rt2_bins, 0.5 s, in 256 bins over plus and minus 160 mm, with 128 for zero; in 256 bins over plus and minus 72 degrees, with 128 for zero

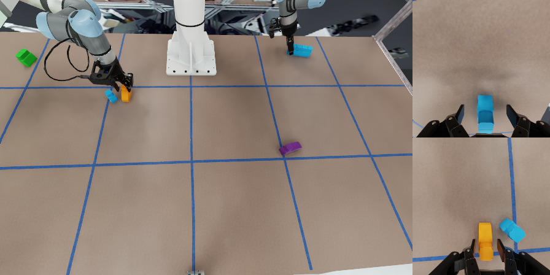R 254 -316 50, 0 -1 -100, -9 -100 1, 50. L -44 583 24, 11 49 -87, -98 21 -1, 88. Camera 805 4 703, -41 7 -91, 6 100 5

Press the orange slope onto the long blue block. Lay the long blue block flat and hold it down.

0 128 128 125 128 128 128 108 128 128 128 128 128 128 0
